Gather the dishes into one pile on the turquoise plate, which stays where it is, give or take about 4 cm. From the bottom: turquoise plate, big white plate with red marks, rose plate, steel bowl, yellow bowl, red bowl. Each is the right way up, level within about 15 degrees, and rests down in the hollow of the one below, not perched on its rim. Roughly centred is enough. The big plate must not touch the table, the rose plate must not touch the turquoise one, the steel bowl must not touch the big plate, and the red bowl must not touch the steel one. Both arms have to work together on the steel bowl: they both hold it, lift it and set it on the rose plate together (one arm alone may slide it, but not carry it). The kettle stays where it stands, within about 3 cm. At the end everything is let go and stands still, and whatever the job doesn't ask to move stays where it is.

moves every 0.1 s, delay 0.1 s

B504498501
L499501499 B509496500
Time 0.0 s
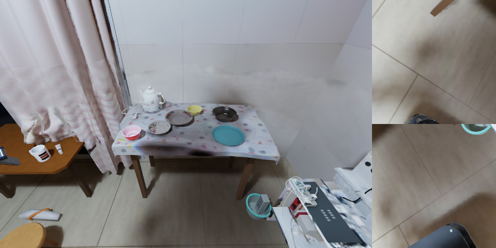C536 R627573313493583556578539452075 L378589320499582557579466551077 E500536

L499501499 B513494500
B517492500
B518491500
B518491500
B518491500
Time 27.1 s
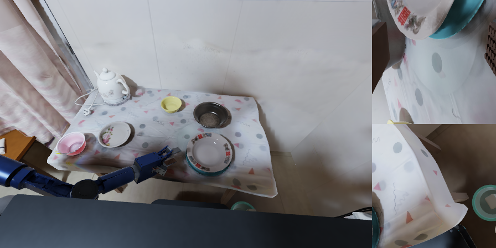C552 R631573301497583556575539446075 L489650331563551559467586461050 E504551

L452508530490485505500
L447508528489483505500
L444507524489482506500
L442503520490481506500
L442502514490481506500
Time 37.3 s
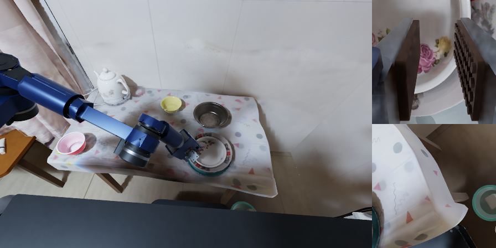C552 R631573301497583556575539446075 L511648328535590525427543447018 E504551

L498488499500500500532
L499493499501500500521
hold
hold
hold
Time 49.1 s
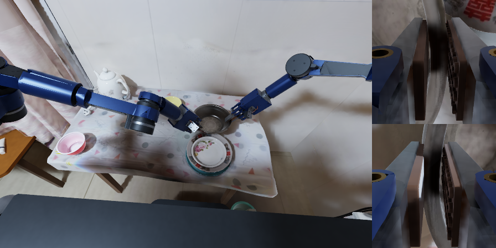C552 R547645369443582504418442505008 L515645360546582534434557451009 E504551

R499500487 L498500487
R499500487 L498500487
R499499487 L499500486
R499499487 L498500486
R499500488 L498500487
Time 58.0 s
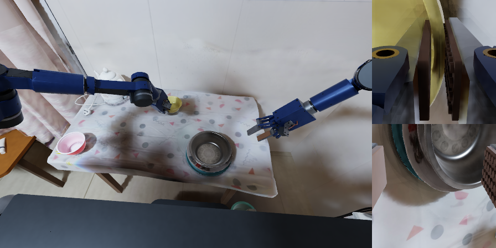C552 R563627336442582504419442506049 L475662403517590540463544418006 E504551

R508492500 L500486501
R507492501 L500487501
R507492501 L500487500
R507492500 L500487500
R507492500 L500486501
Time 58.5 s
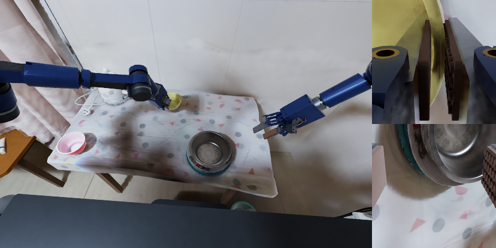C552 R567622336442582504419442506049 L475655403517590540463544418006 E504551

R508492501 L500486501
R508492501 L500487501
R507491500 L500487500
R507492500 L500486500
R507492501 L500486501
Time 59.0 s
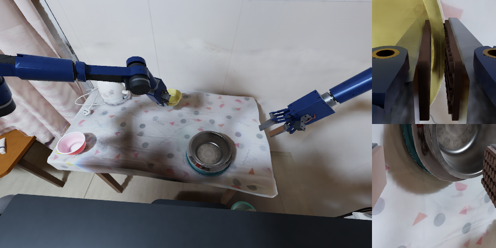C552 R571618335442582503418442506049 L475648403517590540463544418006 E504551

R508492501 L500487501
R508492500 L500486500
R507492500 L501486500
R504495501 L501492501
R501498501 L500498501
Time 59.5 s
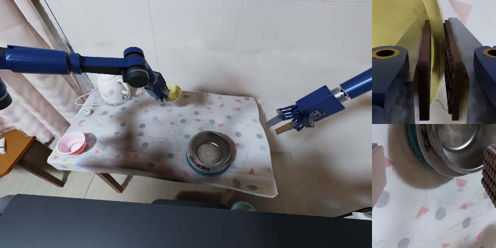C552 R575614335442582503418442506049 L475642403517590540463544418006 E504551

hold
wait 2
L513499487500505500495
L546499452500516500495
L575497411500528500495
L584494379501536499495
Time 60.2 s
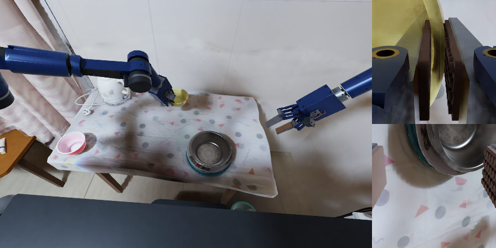C552 R575614336442582504418442506049 L487641389523590537450543425006 E504551

L572492367501537498495
L549492381501532499495
L525494422500520499495
L509498469500507499495
L501500495
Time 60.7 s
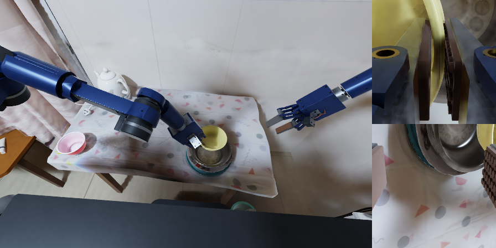C552 R575614336442582504418442506049 L516638334541589520420546460006 E504551

hold
hold
hold
L500505501
L501511502499500501495
L500513501
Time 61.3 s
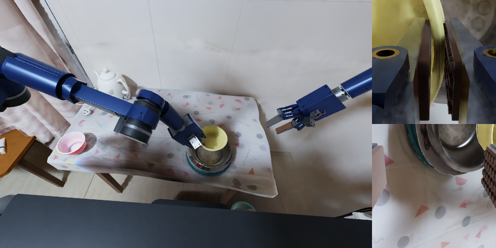C552 R575614336442582504418442506049 L516639335541589521420546461006 E504551

L500513500499500502495
L500513500
L501513499
L500513499499501501495
L499513499
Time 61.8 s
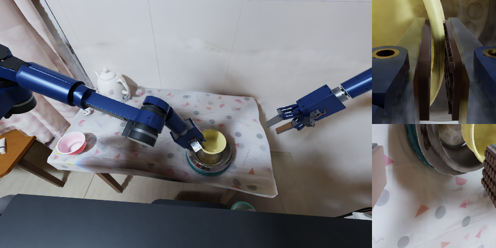C552 R575614336442582504418442506049 L516646335539590520419544461006 E504551

L500513500
L500513499
L500513500
L500512500
L500511499
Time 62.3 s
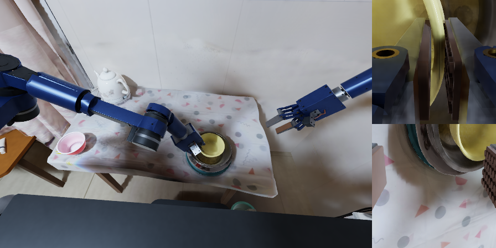C552 R575614336442582504418442506049 L516653335538590519419543460006 E504551

L500510499
L500508500
L500507500
L501503500500500501514
L503500501500500501512
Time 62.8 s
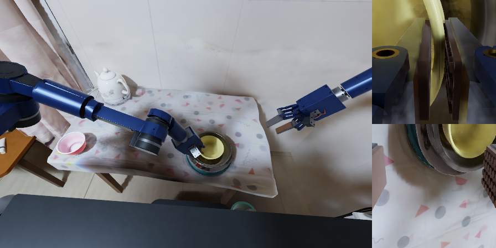C552 R575614336442582504418442506049 L516657335538590519419543460006 E504551

L503499501500500500510
hold
L498496499
L496492498
L496490498
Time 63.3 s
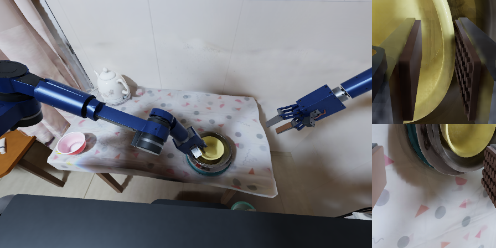C552 R575614336442582504418442506049 L517656335538591519418542461016 E504551

L496489499
L497489499
L497489499
L497488499
L497488499
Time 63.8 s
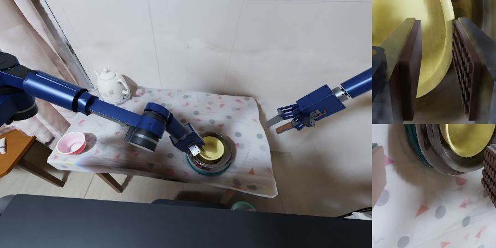C552 R575614336442582504418442506049 L515650334538591519418542461016 E504551

L498488500
L498488500
L498488499500500500534
L497488499500500500534
L498492500501500500523
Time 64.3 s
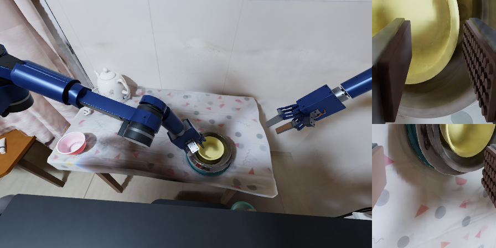C552 R575614336442582504418442506049 L514644333538591518418542461036 E504551

L500498501501500500505
hold
hold
L497500502499498500500
L488502507498494500500
L475504513497489500500
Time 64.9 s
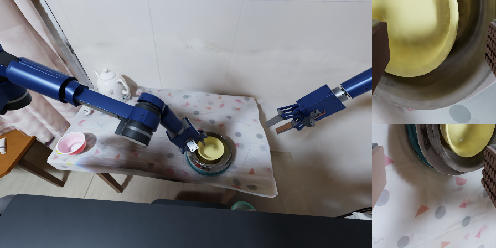C552 R575614336442582504418442506049 L512643334538591519419542458049 E504551

L462506519497484501500
L451508523496479501500
L441510524495475501500
L431511524495472501500
L421511521495469502500
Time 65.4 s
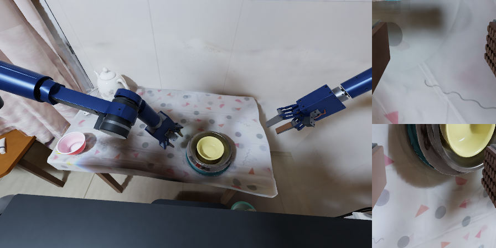C552 R575614336442582504418442506049 L487646345528593525441537428049 E504551

L416511516495467502500
L413509511497465502500
L409507505498464503500
L408505498498465503500
L411502494500466503500
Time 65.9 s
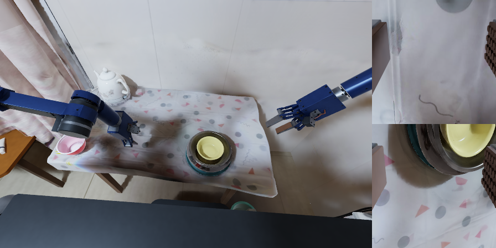C552 R575614336442582504418442506049 L440651350506595530498530405049 E504551

L415498488501467503500
L421496483501469504500
L430494481502471504500
L440493481503475503500
L448492481503479504500
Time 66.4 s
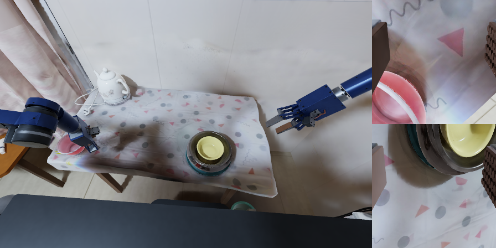C552 R575614336442582504418442506049 L399650342483594529550533420049 E504551

L459493484503483504500
L472495488502488502500
L484497492501493501500
L494498497
hold
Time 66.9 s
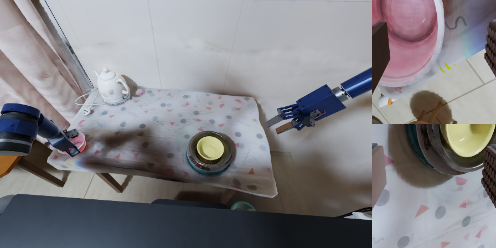C552 R575614336442582504418442506049 L383647335472592527566539436049 E504551

hold
hold
hold
L499505502500500500478
L497510503500500500478
L497512502499500500485
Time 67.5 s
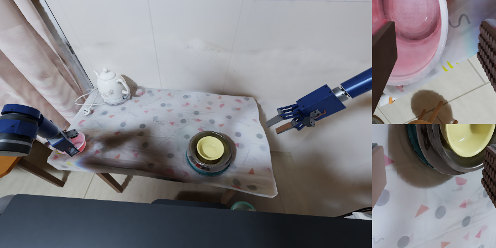C552 R575614336442582504418442506049 L382648336472592527566539436034 E504551

L498512502
L498511503
L497511503
L497511502
L497510502
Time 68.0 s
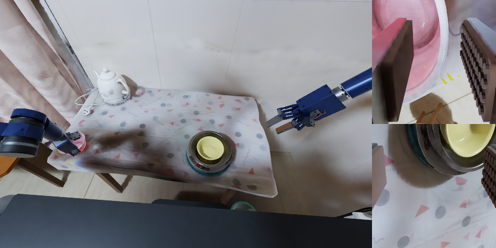C552 R575614336442582504418442506049 L381654337472592527566539436025 E504551

L497509502
L498509502
L498508502
L498507501
L499503501500500500475
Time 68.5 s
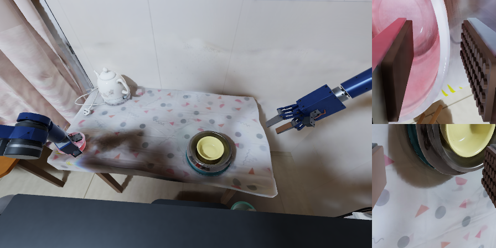C552 R575614336442582504418442506049 L379658339472592527566539436025 E504551

L500501500500500500475
L500500500500500500486
hold
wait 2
L500496500
L500491500
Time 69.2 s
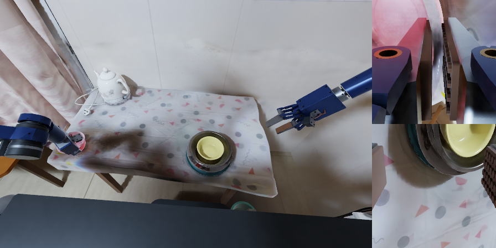C552 R575614336442582504418442506049 L379659339472592527566539436005 E504551

L500488501
L500487501
L500486501
L500486501
L500486501
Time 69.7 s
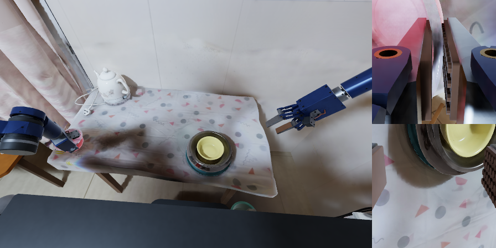C552 R575614336442582504418442506049 L379652339472592526566539436005 E504551

L500487500
L500487500
L500486501
L500486501
L500487501
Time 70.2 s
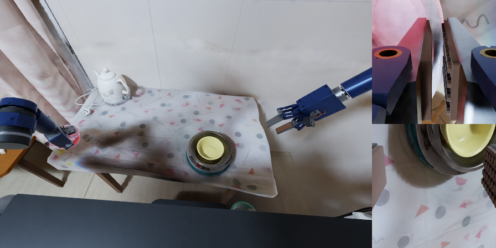C552 R575614336442582504418442506049 L379645339472592526566539436005 E504551

L500487501
L500486501
L500487501
L501487501
L501492501
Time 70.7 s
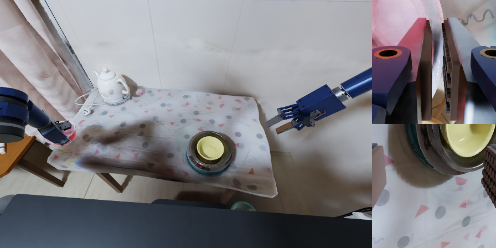C552 R575614336442582504418442506049 L379638339472592526566539436005 E504551

L500498501
hold
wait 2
L503500502500502500496
L512502506499505499496
L524504512498510498496
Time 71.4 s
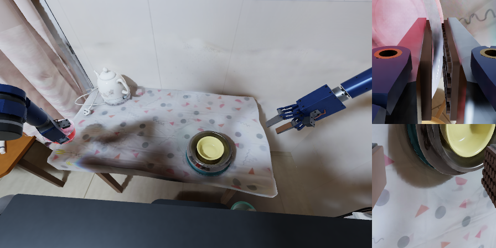C552 R575614336442582504418442506049 L380637339472592527565539434005 E504551

L536506518498516497496
L548506521498521497496
L560506523497525497496
L569504522498527496496
L580502520498530496496
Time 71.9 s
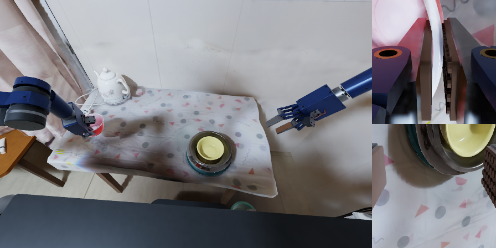C552 R575614336442582504418442506049 L405640350488595530537532413005 E504551

L586501516499533497496
L593498511500535497496
L594496502501535498496
L597494495502535498496
L594492488503535498496
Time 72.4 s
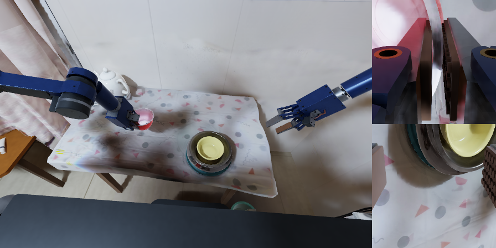C552 R575614336442582504418442506049 L453639356512595529478531408005 E504551

L590491481504533498496
L583491475504531499496
L576492471504529499496
L566493470504526499496
L556495470504523500496
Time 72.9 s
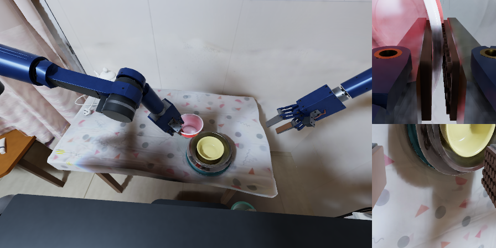C552 R575614336442582504418442506049 L498635345531592523431538439005 E504551

L544496473503518500496
L532497479502513500496
L517498488502507500496
L506499495
L501500499
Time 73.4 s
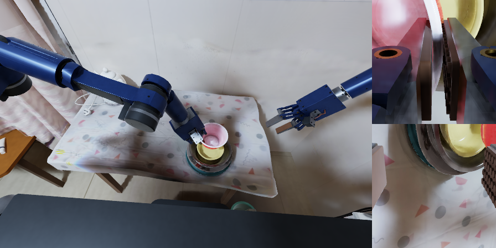C552 R575614336442582504418442506049 L516633335536592518418540460005 E504551

hold
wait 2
L500505501
L500511501
L501512500
L501512500
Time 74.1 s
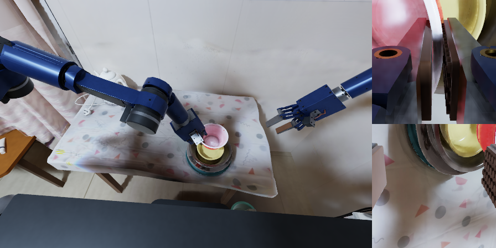C552 R575614336442582504418442506049 L516635335536591519418541460005 E504551

L500512500
L499512500
L500512500
L500512499
L500513499
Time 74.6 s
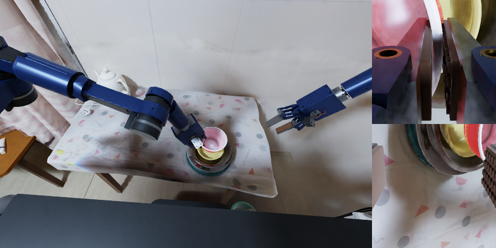C552 R575614336442582504418442506049 L516642336536591519418541460005 E504551

L500512500
L500511500
L500511500
L499510499
L499509499
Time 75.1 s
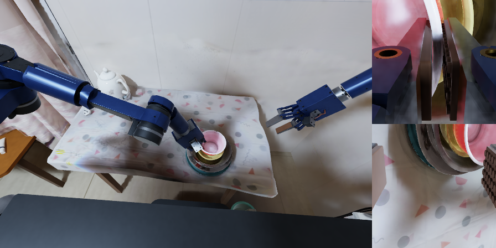C552 R575614336442582504418442506049 L516648336536591519418540460005 E504551

L500508500
L500507500
L501503500499500500514
L502501500499500500514
L501500501500500500512
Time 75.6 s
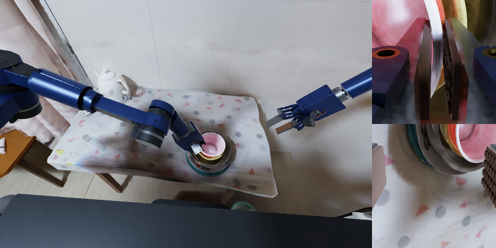C552 R575614336442582504418442506049 L516651336536592518418540460010 E504551

hold
L498495500
L496491498
L496489499
L497489499
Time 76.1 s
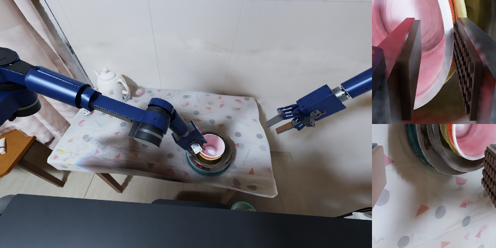C552 R575614336442582504418442506049 L516649335536591518418540460017 E504551

L497488499
L497488499
L498488500
L499487500
L499487500
